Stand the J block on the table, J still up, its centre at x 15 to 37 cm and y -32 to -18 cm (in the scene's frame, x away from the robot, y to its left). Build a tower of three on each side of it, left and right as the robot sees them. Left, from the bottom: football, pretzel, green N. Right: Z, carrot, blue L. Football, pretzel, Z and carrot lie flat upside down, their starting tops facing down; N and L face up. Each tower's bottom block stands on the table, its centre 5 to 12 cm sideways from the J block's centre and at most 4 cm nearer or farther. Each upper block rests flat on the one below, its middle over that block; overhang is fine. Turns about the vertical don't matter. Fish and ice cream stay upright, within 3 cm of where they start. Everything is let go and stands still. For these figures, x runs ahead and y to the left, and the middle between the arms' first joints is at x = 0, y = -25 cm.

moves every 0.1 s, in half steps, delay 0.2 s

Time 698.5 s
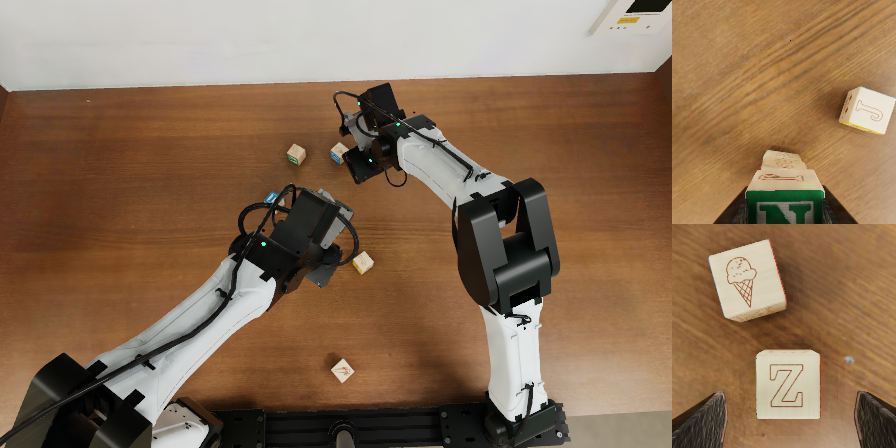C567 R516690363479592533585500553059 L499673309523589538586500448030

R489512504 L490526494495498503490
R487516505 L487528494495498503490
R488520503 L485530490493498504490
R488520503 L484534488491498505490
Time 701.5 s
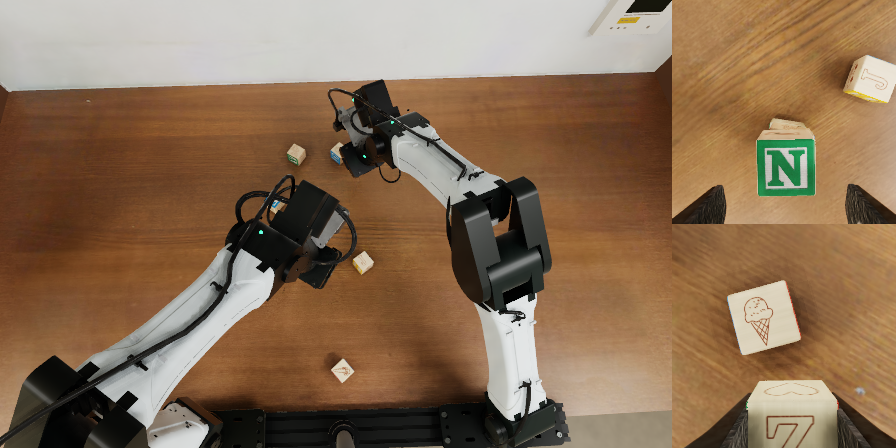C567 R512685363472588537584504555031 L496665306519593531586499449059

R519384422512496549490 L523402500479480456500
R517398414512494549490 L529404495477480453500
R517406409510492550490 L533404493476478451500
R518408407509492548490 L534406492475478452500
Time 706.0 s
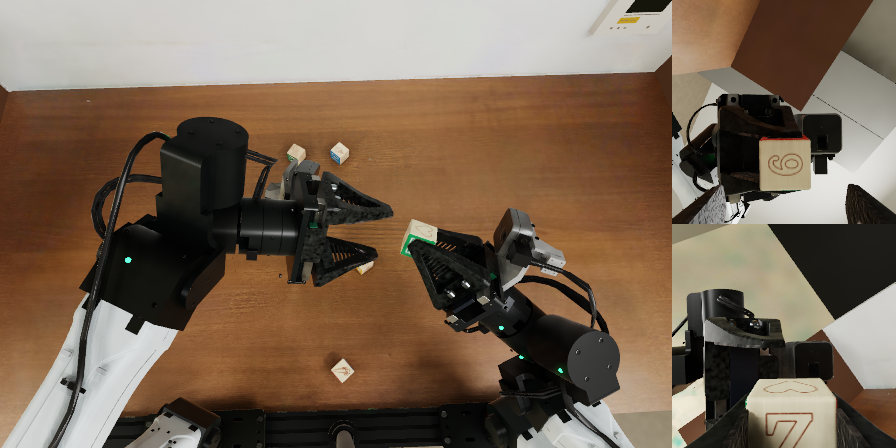C567 R524601290421463550524556579031 L517600291596526507519417552059

L538522510
L531518510496496505500
L525518511496492505500
L516520516494492506500
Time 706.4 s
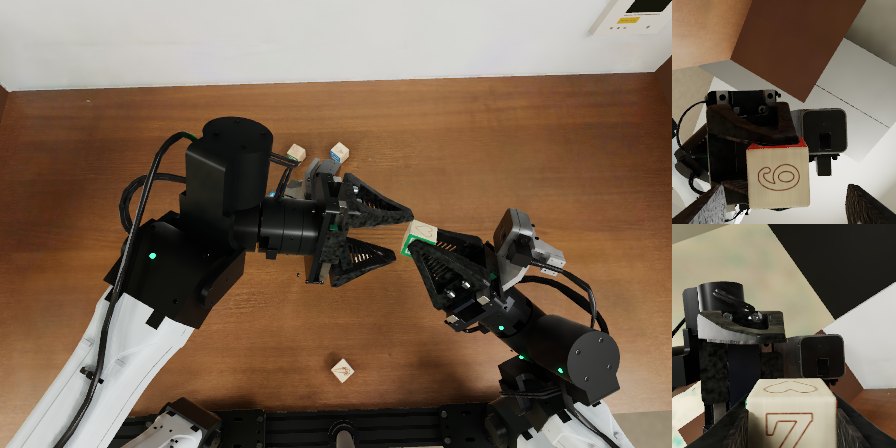C567 R524601290421463550524556579031 L523600290597525503520415549059

L513522515494492506500
L515520514496492505500
L519520512496492505500
L520520511494492506500
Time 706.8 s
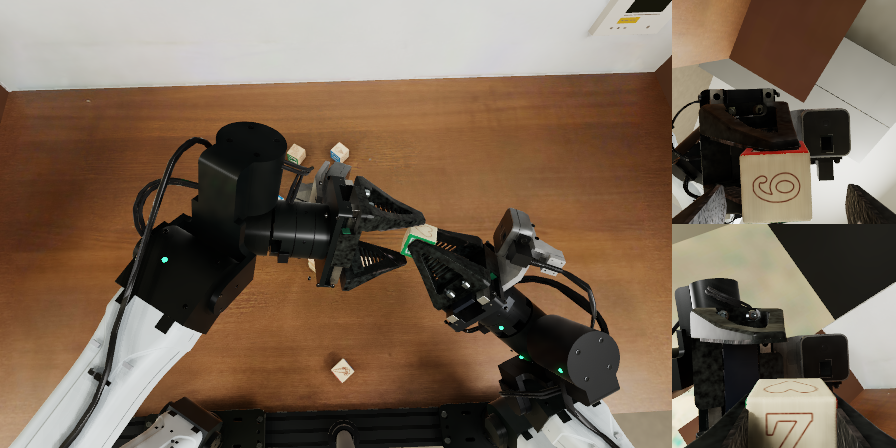C567 R524601290421463550524556579031 L525600289597525503520415549059

L517518513494492506500
L510518517496492505500
L507518519497492506500
L504518519497492506500
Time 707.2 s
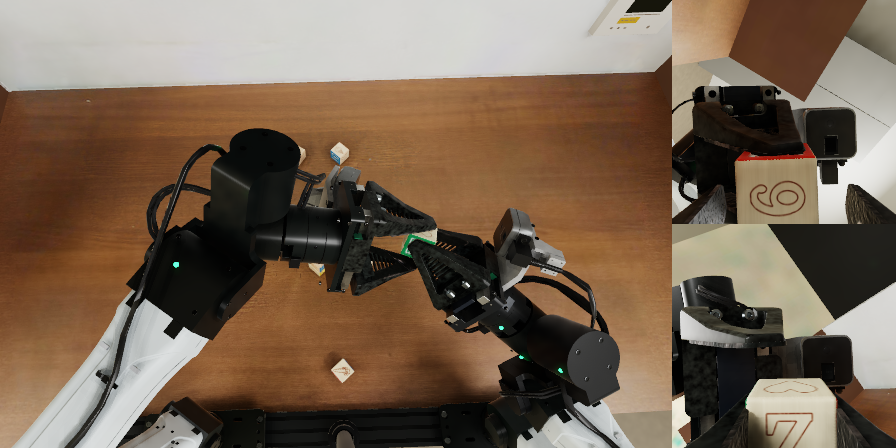C567 R524601290421463550524556579031 L528600288597525503520416550059

L503518517499494505500
L503516517498494504500
L503514512498496504500
L501510509
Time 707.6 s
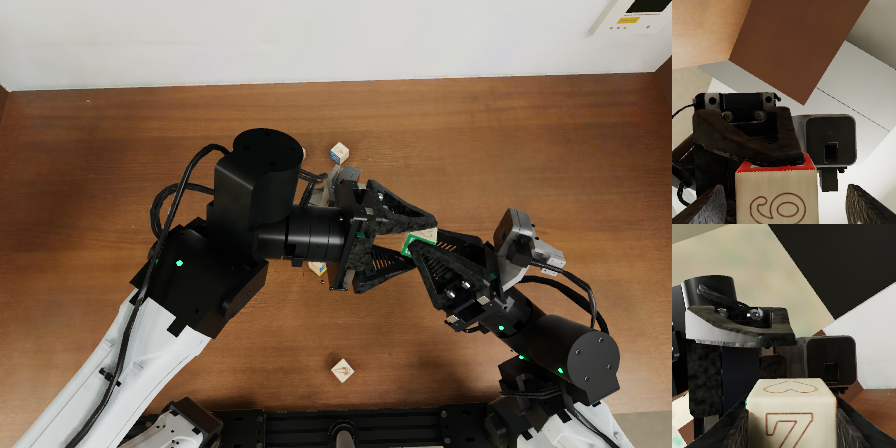C567 R524601290421463550524556579031 L528602289597526504520416551059

L500504504
hold
hold
hold
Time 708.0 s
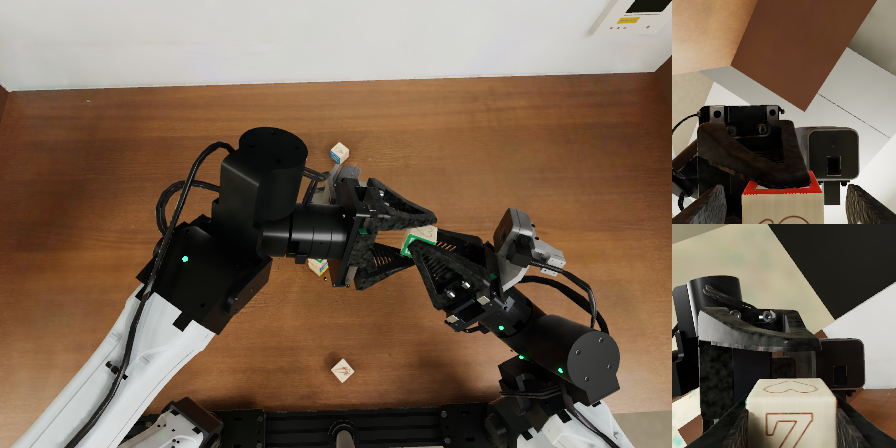C567 R524601290421463550524556579031 L529603290596527505520417551059

L500500500500500500460
L500500500500500500460
L500498500500500500481
L500498500500500500491
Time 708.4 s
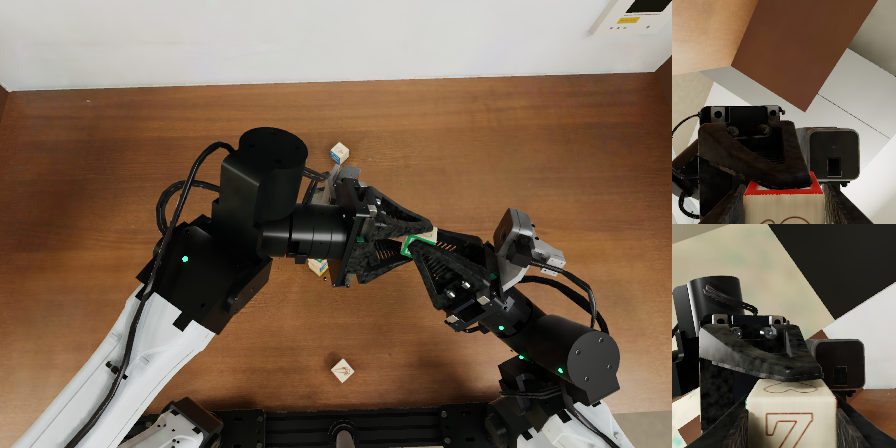C567 R524601290422463550524556579031 L529603290596527505521417552029

L500498500500500500491
L500498500502500499491
R500500500500498500530
R500500500500498500530
R500500500500498500518
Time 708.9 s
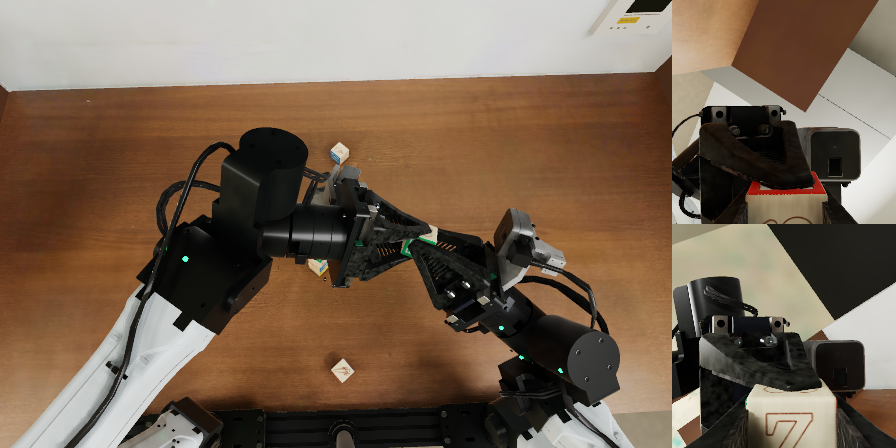C567 R524601290422463550524556579036 L529603290596527505521417552029

hold
hold
hold
R526500492 L488498503
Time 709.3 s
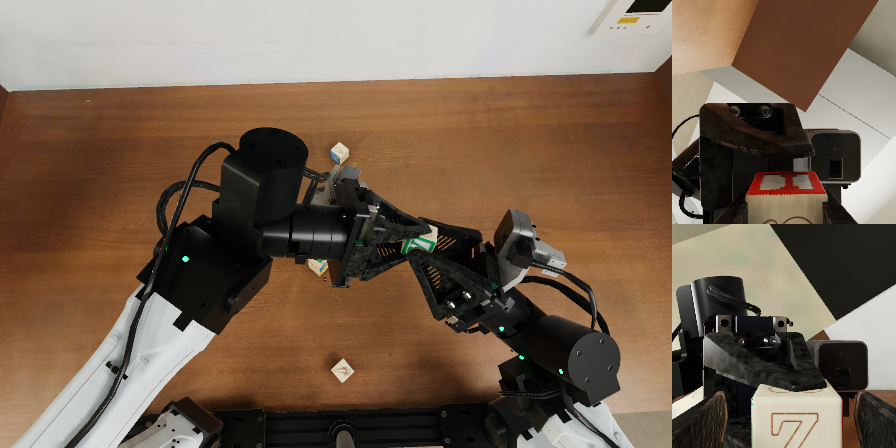C567 R524600289421463549523555580059 L529603290596527505521417552029

R551500484 L476500507
R568502474 L461498509
R571506466497494499500 L449494511
R541512472492488498500 L461488504503504498490
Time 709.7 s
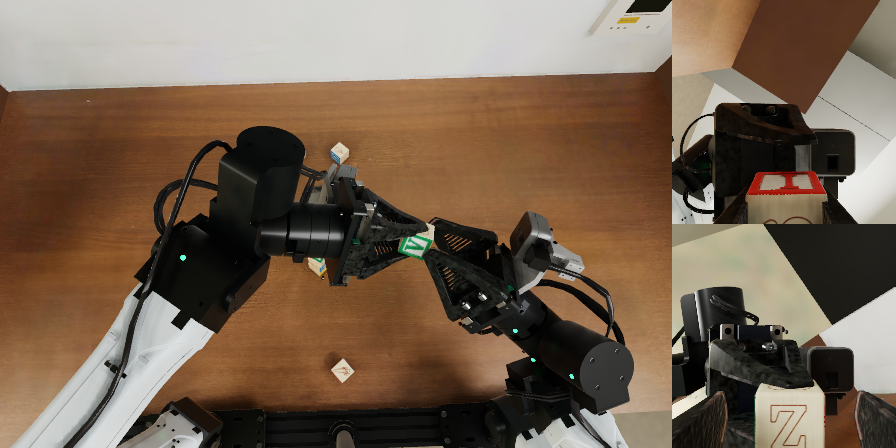C567 R530600289424461551526554580059 L527604292596528506521418553029

R510522485482484497500 L471502505518516503490
R493518492485484497500 L474518511529524511490
R495508496493490500500 L485536522543530514490
R500506500496496500500 L502542527553532516490
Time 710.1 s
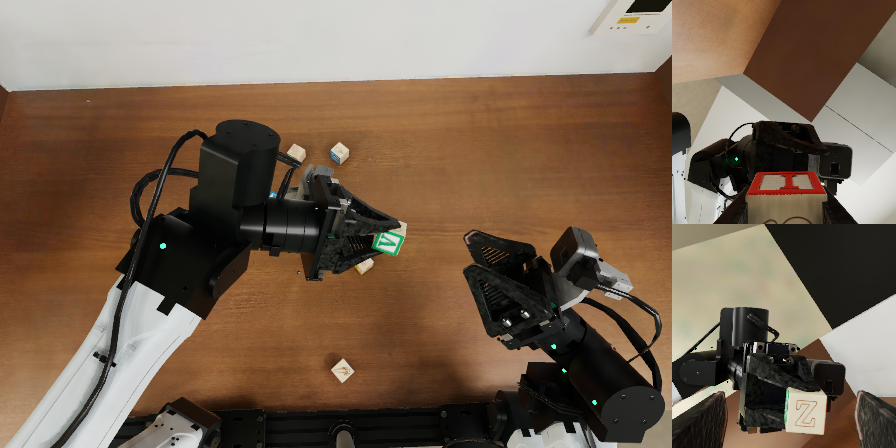C567 R538600285422461549524553581059 L520610294594535503528421555029

R501508506492500502500 L514546524557534518490
R502506508494502501500 L518548527558534520490
R509504504493506492500 L522554526556532521490
R516502500492510486500 L526558524554532522490
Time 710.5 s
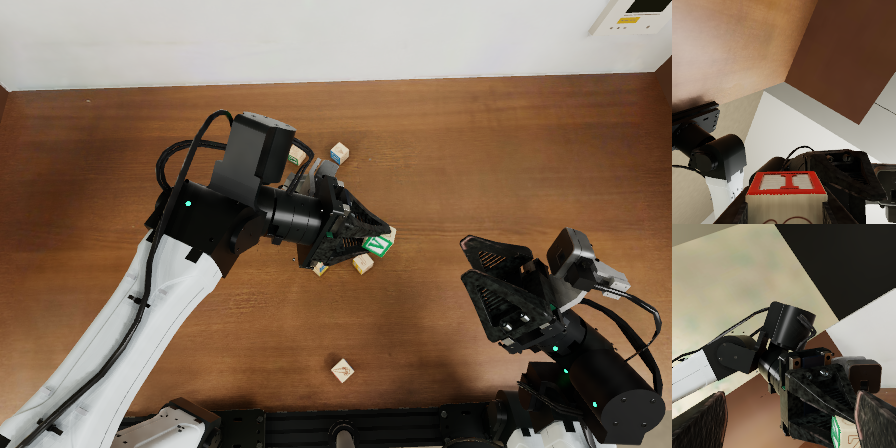C567 R537601285421463548523555580059 L520622297588546497544418536029

R519498493495510480500 L526562524552532523490
R515486482501508474500 L527562526552530526490
R512484481502504471500 L528564528550530527490
R509488479503502468500 L529562530550530527490
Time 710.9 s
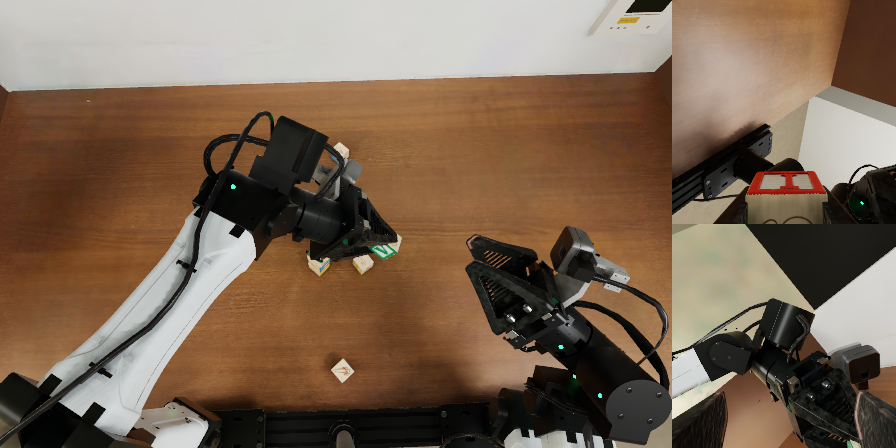C567 R542606287423474558532564570059 L524636299581559494559420511029

R508494482500500468500 L529562534549528525490
R506496483499498466500 L529564534549528525490
R506496483502496467500 L528566532547528526490
R504496484506494466500 L529570530546528527490
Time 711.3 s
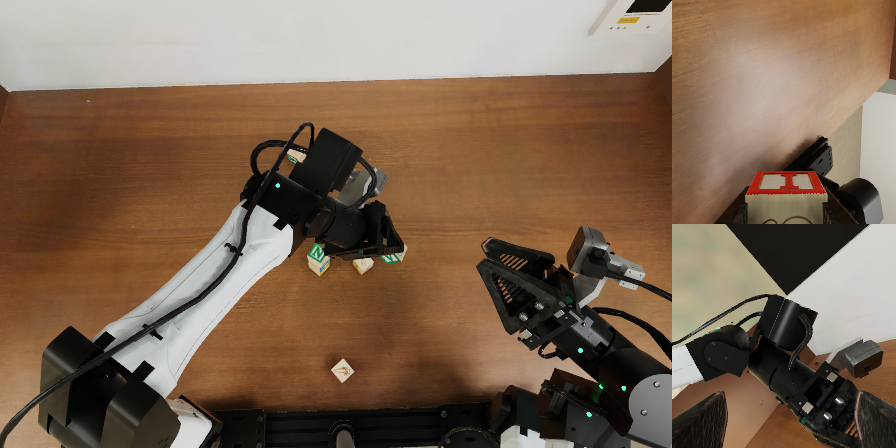C567 R546608288423489563542567562059 L529649302570571496570430486029

R503496485507494468500 L526574529545528530490
R503494489511494471500 L526576529543526531490
R502488492518494471500 L525580527541526532490
R503486494521494472500 L522582526540526533490
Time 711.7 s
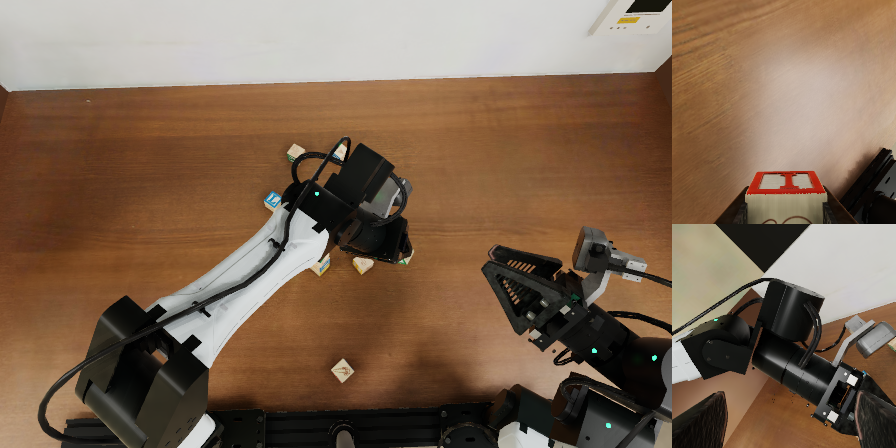C567 R549612288423502564547570554059 L534661305560580503575445462029

R503488494520494475500 L521584525540526533490
R504486495522494474500 L519582526540526533490
R500480496525494476500 L509556520530518524490
R502478499529494474500 L505554516526516524490
